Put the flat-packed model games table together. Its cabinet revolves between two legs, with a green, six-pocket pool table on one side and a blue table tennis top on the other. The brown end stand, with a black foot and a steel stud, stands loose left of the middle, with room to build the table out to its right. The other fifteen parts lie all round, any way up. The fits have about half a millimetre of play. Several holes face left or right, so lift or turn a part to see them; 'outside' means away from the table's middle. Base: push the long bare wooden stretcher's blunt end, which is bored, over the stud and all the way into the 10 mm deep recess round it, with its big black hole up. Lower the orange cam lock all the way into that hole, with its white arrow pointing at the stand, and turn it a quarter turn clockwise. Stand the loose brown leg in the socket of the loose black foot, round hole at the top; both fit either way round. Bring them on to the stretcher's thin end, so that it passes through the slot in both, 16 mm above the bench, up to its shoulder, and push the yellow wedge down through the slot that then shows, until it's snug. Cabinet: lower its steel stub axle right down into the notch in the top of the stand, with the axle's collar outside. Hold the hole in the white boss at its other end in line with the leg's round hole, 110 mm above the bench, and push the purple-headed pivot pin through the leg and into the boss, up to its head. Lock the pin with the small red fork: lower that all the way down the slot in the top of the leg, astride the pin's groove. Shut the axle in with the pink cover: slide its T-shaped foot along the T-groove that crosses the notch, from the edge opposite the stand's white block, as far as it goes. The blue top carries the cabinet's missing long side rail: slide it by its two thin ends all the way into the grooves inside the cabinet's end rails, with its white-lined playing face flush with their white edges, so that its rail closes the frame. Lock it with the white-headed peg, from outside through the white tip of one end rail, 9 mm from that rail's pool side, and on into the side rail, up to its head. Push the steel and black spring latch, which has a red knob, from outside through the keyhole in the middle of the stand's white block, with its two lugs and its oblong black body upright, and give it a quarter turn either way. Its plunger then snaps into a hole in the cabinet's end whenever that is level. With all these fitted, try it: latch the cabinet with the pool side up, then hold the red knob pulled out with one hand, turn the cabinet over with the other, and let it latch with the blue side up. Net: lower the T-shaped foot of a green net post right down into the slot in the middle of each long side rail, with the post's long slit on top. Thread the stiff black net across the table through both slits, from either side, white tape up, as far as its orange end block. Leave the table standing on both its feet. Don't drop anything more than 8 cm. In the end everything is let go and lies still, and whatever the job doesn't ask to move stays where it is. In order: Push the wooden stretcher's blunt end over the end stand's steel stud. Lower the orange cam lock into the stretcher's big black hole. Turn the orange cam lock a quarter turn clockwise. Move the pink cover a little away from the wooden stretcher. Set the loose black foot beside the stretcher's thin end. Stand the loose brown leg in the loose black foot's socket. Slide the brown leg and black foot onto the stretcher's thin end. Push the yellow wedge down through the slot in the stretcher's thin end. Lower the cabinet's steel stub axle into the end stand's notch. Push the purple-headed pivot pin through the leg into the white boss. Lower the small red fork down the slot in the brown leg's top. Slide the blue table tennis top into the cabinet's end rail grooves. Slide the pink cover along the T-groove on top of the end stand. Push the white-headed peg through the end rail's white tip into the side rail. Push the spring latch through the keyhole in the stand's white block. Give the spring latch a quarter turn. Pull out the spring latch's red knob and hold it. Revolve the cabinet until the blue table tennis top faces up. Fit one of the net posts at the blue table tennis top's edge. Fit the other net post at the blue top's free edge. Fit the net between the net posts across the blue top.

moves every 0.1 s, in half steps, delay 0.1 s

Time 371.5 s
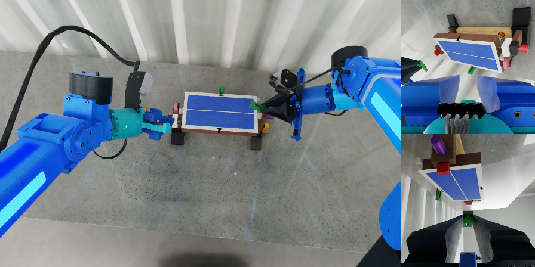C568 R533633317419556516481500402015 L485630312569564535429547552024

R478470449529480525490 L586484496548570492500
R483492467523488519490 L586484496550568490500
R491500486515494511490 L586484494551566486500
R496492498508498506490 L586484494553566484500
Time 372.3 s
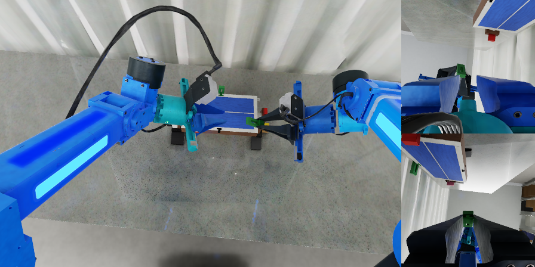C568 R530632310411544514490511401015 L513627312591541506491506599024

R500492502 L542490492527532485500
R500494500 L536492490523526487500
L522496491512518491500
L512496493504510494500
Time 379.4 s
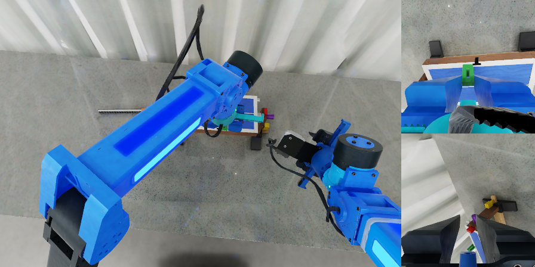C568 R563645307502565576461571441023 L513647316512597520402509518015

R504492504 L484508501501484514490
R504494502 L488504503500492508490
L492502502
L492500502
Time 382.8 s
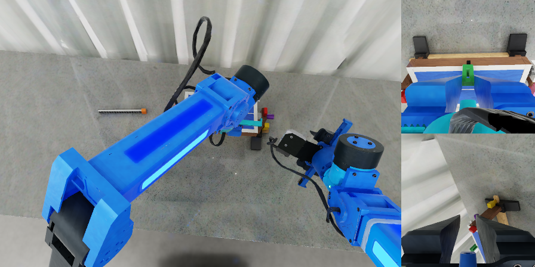C568 R563644307503564577460571443023 L511650316503596528401500510015

L498512498498502502490
L498510496
L498508496
L498508498
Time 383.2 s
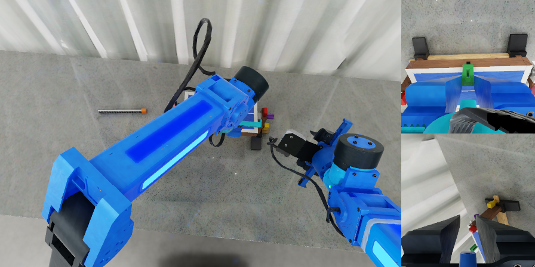C568 R563644307503564577460571443023 L511651316503596528401500511015

L500508498
L498508498
L498508496
L498504498
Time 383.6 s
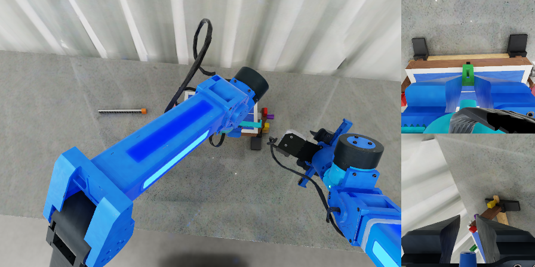C568 R563644307503564577460571443023 L511652316503596528401500511015

L500504498
L500504498
hold
hold
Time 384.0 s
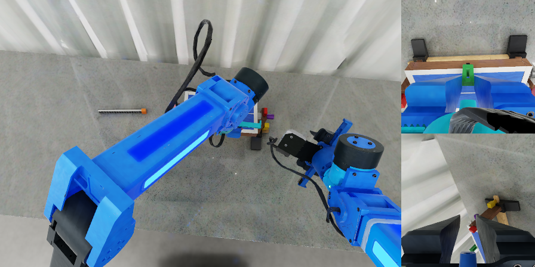C568 R563644307503564577460571443023 L511652316503596528401499511015

hold
L500506500
L500510500
L500514500
L500516500
L500518500
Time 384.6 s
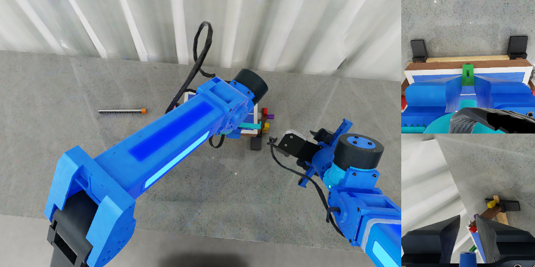C568 R563644307503564577460571443023 L511653316503596528401499511015

L500522500
L500520500
L500518500
L500518500
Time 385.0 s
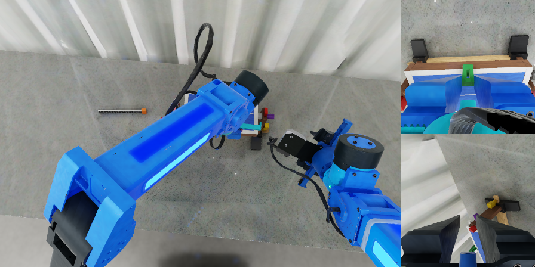C568 R563644307503564577460571443023 L511653316503596529401499511015

L500518500
L500518500
L500518500
L500518500
L500518500
L500516500
L500512500
L500508500
L498506500
L498504500
L498500500
L498498500
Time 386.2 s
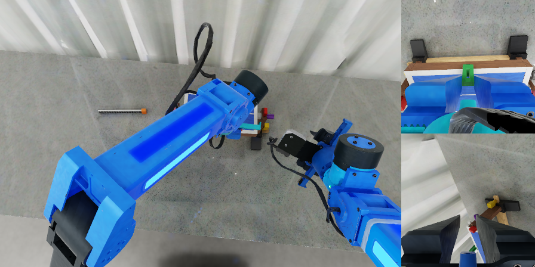C568 R563644307503564577460571443023 L511653316502596528401499511015

L498496500
L500498498
hold
hold
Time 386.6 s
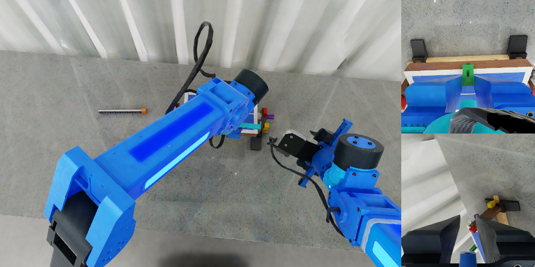C568 R563644307503564577460571443023 L511653316502596528401499511015

hold
L500502500
L500506500
L500508500
L500510500
L500510500
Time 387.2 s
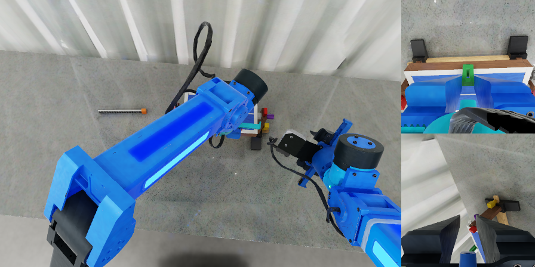C568 R563644307503564577460571443023 L510653316503596528401500511015

L500508500
L500508500
L500506500
L500506500
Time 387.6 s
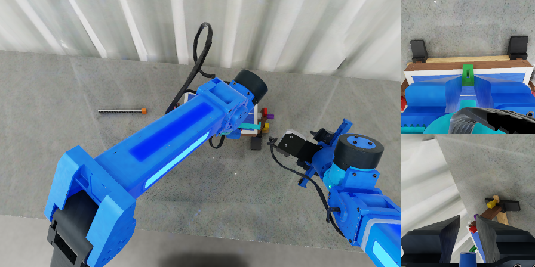C568 R563644307503564577460571443023 L511654316503596528401500511015

L500506500
L500506500
L500506500
L500502500
L502500500
L502498500
L500496500
L500496500
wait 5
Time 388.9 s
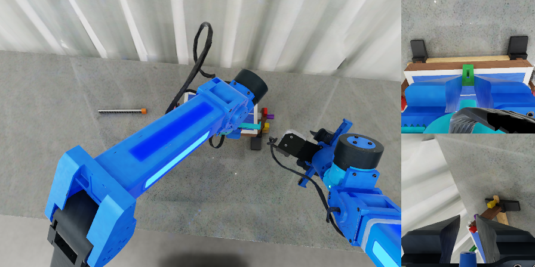C568 R563644307503564577460571443023 L511653316503596528401500511016

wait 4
L500502500
L500506500
L500510500
L500512500
L500510500
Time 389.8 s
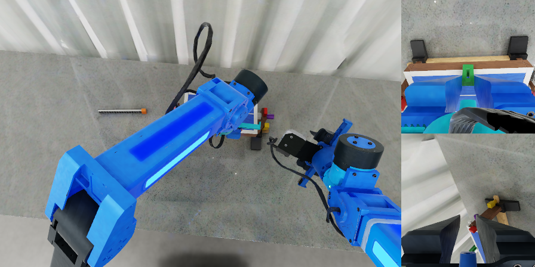C568 R563644307503564577460571443023 L511654316503596528401500511016

L500508500
L500508500
L500508500
L500508500
L500508500
L500508500
L500508500
L500504500
L500502500
L498498500
L498496500498502500490
L498496500
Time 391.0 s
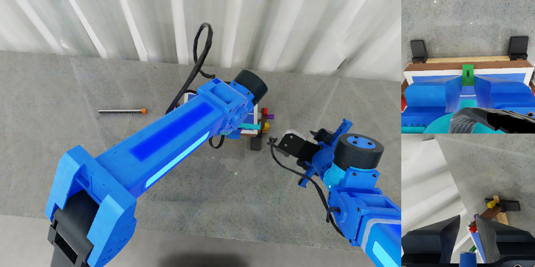C568 R563644307503564577460571443023 L511654316503596528401500511016

hold
hold
hold
hold
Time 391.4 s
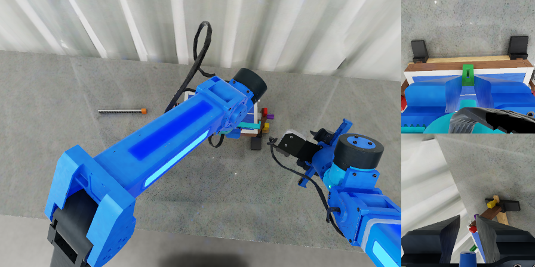C568 R563644307503564577460571443023 L510653316503596527401500512016

L500504500
L500506500
L500510500
L500512500
L500510500
L500510500
L500510500
L500508500
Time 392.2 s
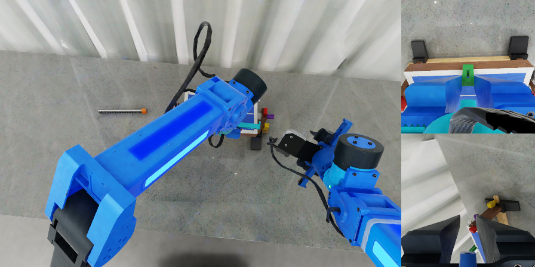C568 R563644307503564577460571443023 L510654316503596527401500512016

L500506500
L500506500
L500506500
L500506500
L500502500
L500500500
L500498500
L500496498
L500496498
L500496500
L500496500
hold
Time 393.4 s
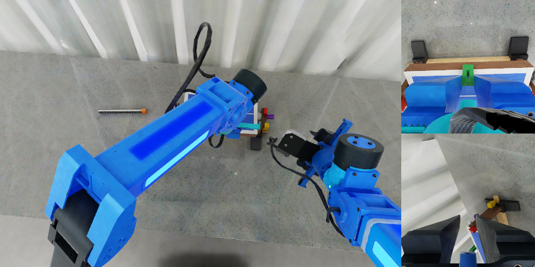C568 R563644307503564577460571443023 L511654316503596527401500511016

hold
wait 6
L500500498500498500490
L500500500500494500490
L500500500500492500490
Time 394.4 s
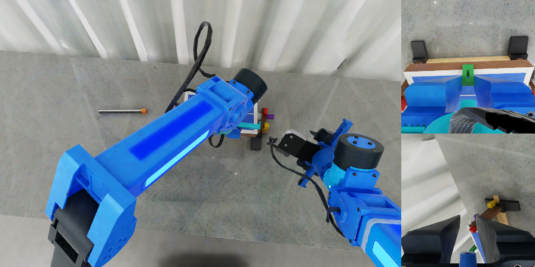C568 R563644307503564577460571443023 L511653316503596527401500512016

L500500500500490500490
L500498500500492500490
L500496500
hold
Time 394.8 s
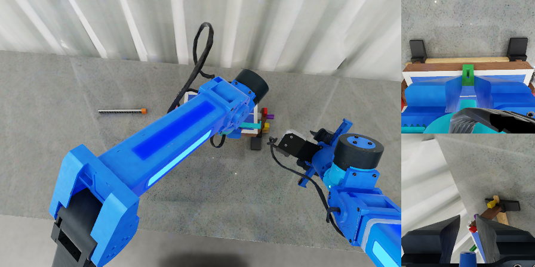C568 R563644307503564577460571443023 L511654316501596527400499509016

hold
hold
hold
L500502500
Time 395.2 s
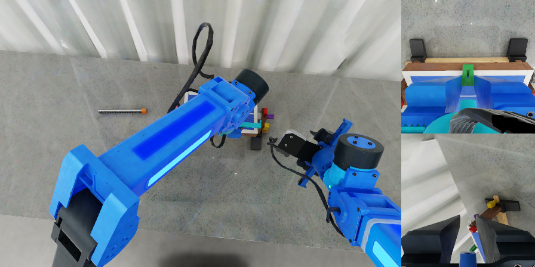C568 R563644307503564577460571443023 L511654316501596527400499508016

L500506500
L500508500
L500510500
L500512500
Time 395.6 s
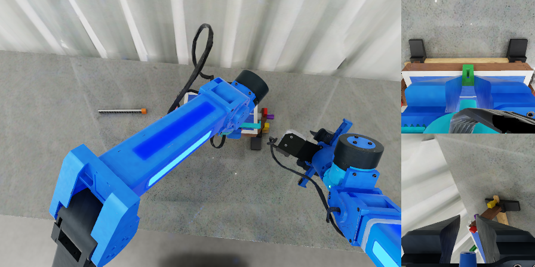C568 R563644307503564577460571443023 L511654316501596527400499507016

L500516500
L500514500
L500514500
L500510500
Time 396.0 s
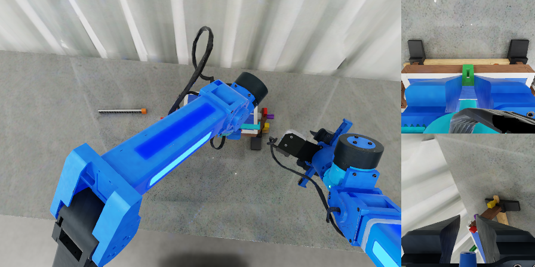C568 R563644307503564577460571443023 L511656316501596527400499507016

L500508500
L500508500
L500508500
L500508500
L500506500
L500506500
L500506498
L500506500
L500506500498500500514
L500504500498500500510
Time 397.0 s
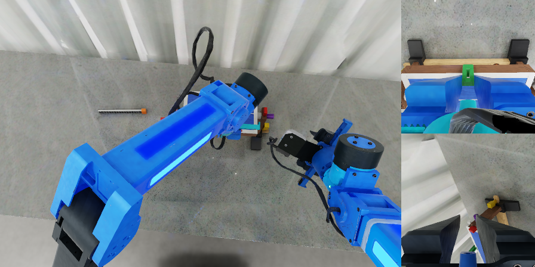C568 R563644307503564577460571443023 L511656316501596527400499507017

L500504498498500500506
L500490502
L500490502
L500490502
L502492502
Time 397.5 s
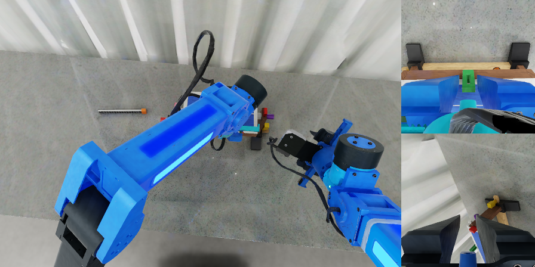C568 R563644307503564577460571443023 L510658316501597526400499507025

L502494502
hold
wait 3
L500478494
L499458488
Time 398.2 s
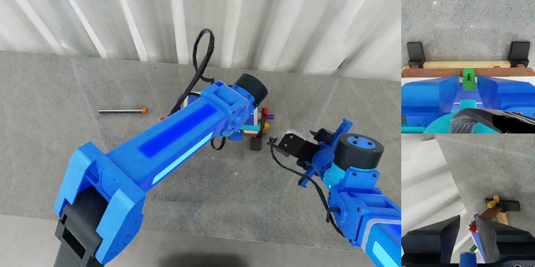C568 R563644307503564577460571443023 L511657316501597526400499507025

L484442503500488496500
L471438517496478496500
L434464549490452494500
L405490570486432493500
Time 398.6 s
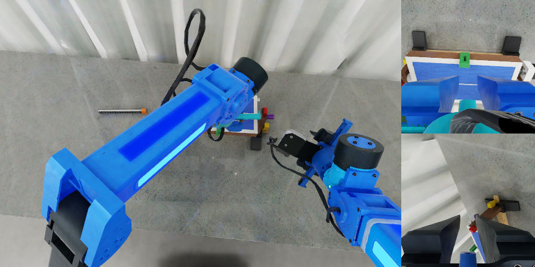C568 R563644307503564577460571443023 L506644320502596526400503494025

L383524573484422491500
L383534565484422491500
L386540559485424489500
L388546551485426489500
